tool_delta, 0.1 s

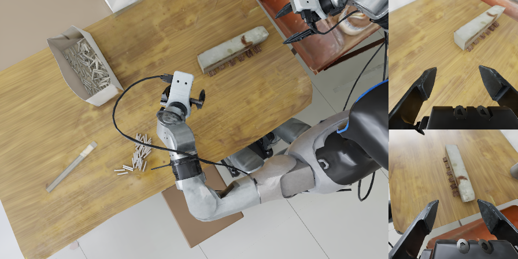R 238 638 379, -68 72 -14, -20 1 98, 72. L -24 674 219, 22 67 71, 96 -4 -27, 76. Camera 742, -1 99 15, 100 1 0

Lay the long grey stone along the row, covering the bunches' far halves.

R497500493498502502501 L510496494502503502501
